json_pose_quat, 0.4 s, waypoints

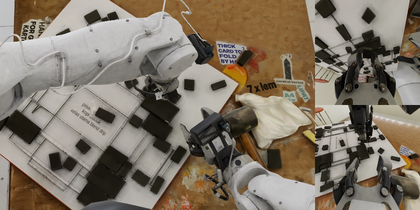R 423 7 100, 53 79 -32, 83 -56 0, 55. L 465 97 100, -1 0 -100, -60 -80 0, 21. Camera 184 4 981, 27 10 -96, 35 -94 0
{"right": {"position": [0.423, 0.007, 0.100], "rotation": [0.274, -0.718, -0.383, -0.512], "gripper": 0.055}, "left": {"position": [0.465, 0.097, 0.100], "rotation": [0.001, 0.950, -0.313, -0.004], "gripper": 0.021}}

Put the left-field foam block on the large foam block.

{"right": {"position": [0.438, 0.030, 0.100], "rotation": [0.274, -0.717, -0.384, -0.513], "gripper": 0.054}, "left": {"position": [0.459, 0.074, 0.101], "rotation": [-0.001, 0.950, -0.314, -0.002], "gripper": 0.011}}
